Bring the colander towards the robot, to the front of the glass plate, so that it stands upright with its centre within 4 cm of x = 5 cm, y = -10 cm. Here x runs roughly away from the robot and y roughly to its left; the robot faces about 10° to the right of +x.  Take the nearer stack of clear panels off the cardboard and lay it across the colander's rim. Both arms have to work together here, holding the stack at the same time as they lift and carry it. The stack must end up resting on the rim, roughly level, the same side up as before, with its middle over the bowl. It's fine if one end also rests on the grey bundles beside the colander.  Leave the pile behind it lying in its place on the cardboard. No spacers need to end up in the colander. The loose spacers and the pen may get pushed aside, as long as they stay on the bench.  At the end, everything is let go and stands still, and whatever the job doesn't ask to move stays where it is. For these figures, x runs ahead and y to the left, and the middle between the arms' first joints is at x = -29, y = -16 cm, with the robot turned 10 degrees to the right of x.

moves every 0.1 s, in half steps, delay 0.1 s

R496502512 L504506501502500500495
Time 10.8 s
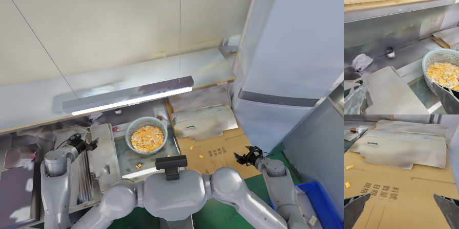C557 R589782372463561571590503544082e599710258 L386746379521557579597501474083e392723254

R490504521 L506512501502498498495
R485506528500502500500 L508516499502498498500
R485506528 L510514500504498499500
R483504528500502500500 L510514500
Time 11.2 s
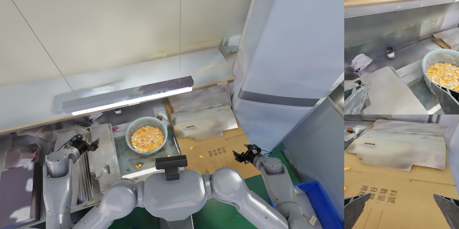C557 R588783376465561571590502543082e600712261 L387748380520556581597501475079e393724253

R485504528 L510516500504498499500
R483504528 L508514499
R485504528498500500500 L509516497503498496500
R491502517 L506508501
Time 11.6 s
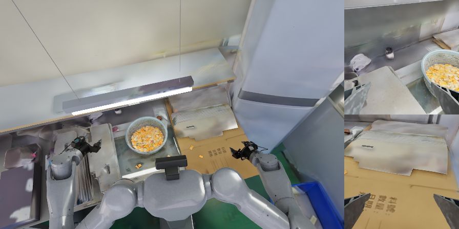C557 R586784382466561571591502541082e603714264 L389751380520554582597501476079e394726252

R489502518 L506510501502498498494
R488506524500502500500 L508512501504498501494
R485506528 L510516500504498499500
R485504528500502500500 L510514500
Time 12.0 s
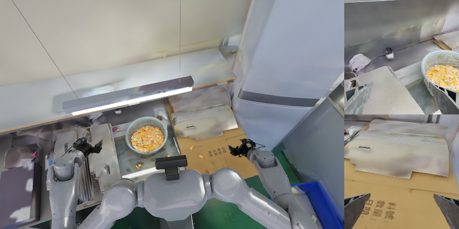C557 R584785386467562571591502540082e605715268 L390754380519552583597501477073e396727251

R487504528 L508514499502498498500
R485504528 L508514499504498499500
R486506526498502500500 L508516499
R486506526 L508516499504498499500
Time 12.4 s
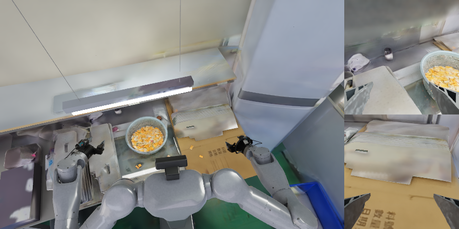C557 R582786391468562572592502539082e607717273 L392757380518550585598500479073e398728249

R489502518 L506508501
R491502519 L508508501500498498494
R490506523500502500500 L508510503502498498494
R488506526 L510514502
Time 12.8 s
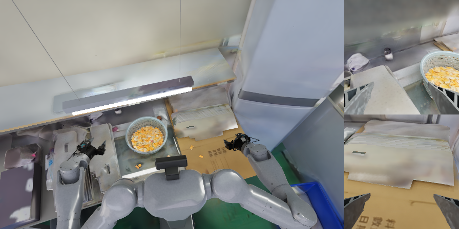C557 R580787395469563572593502538082e609718278 L393759380518548586598500480069e399729249

R486506526498502500500 L510514502
R487504528 L510512504502498498500
R485504528 L510512504
R487504528500502498500 L510512504
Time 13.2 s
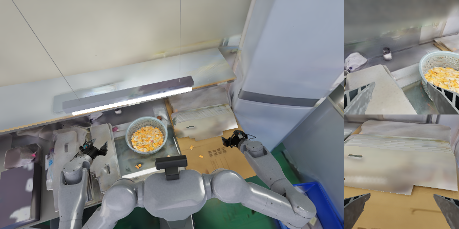C557 R577789401470563571593503536082e611718284 L395761380517547587598499481068e400730248

R487504528 L510512504502498498500
R489502518 L506508501
R491502519 L508508501500498498494
R490504523498502500500 L507508505500498498494
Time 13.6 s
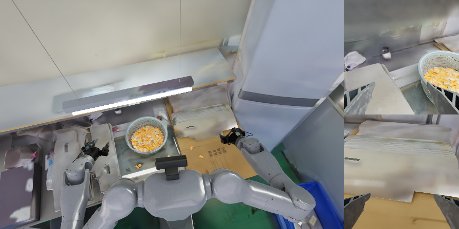C557 R575790405471563572594502535082e613718290 L396764381517546587598499482067e400731248

R487504528 L511510506
R485504528 L509510506500498498500
R487504528500502498500 L509512506
R487506528 L511510506502498500500
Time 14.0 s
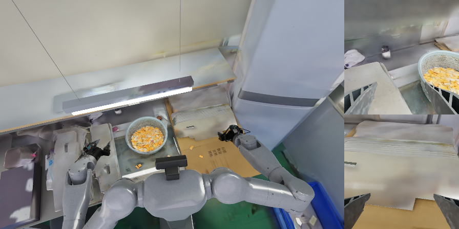C557 R573791410473564572594502534082e614717297 L398766382516546587599498483063e400732249

R485504528 L511510506
R487504528498500498500 L512510504500498498500
R493502517 L506506503
R491502519 L507506505500498498495
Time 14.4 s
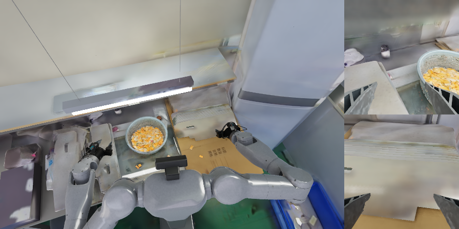C557 R571792415474565572595502532082e615712306 L400768383515546588599498485063e401733249

R490506523500502500500 L509510506500498498495
R489504527 L511510506
R488506526498500498500 L511508508500498498500
R488506526 L511510510
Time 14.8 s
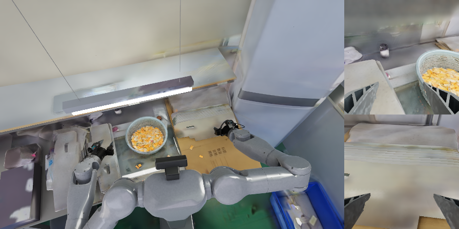C557 R569792420475564572595503530082e615706317 L401770384514545588599496486058e401734250

R486510524497500495500 L513510508498498498500
R488510524 L511508508
R486508526 L511508508
R491506515 L507506505
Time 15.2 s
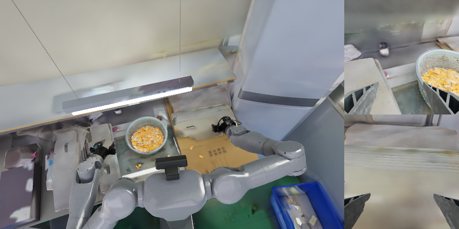C557 R567794425476565572596503529082e612699329 L403772385513546588599495488058e400735251

R491506515 L505506505498498500500
R490508521500502498500 L507506509
R486506526 L512506510498498498500
R484508524498502500500 L512508510
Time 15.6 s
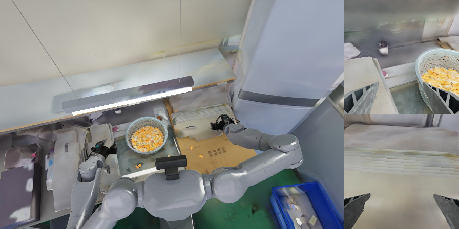C557 R565795429477565572596502529082e609697335 L404774386512547587599495489058e400736252

R486508526 L512508510498498498500
R486508526 L511508510
R486508526498500498500 L511508510498500500500
R486508526 L511508510496498499500
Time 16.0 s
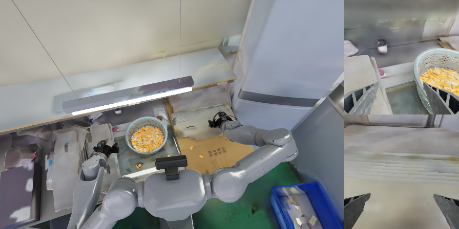C557 R563796435478566572596502527082e605697342 L406775388511548587599493491058e399737254

R491504517 L507506507
R491504515498502500500 L509504508498500498492
R488506522 L509506510498498498492
R485506528 L510506512496498499500
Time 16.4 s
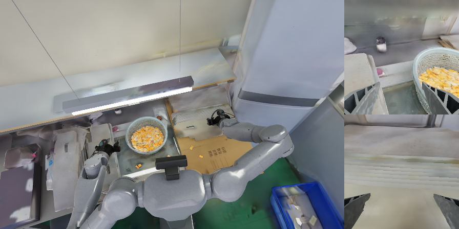C557 R561797439480567572597502526082e602697346 L407777390510550586599492492053e398738256

R486508526500502498500 L512508512
R486508526 L512506512498500500500
R484506526 L510508512496498497500
R486506526498502500500 L510506512496498497500
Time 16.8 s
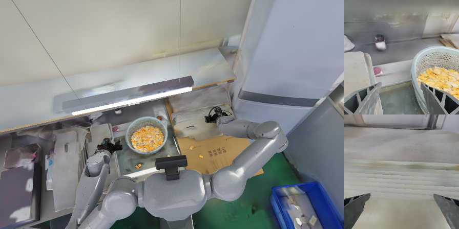C557 R559798444481567572597501525082e598698351 L409779392510552585599491494051e397740259

R486508526 L508506512496498499500
R489504516 L507504507
R489506514 L507502509498498500495
R488506520498502500500 L508506512496498497495
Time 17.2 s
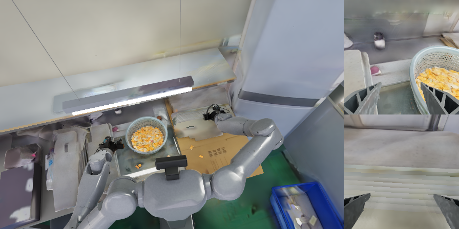C557 R557799448482567572597501524082e595699355 L410780394509554584599490496050e396742262

R484506526 L512506514496498497500
R483506528 L510506514494498499500
R486508526500502500500 L510504514
R486508526 L508504513496498499500
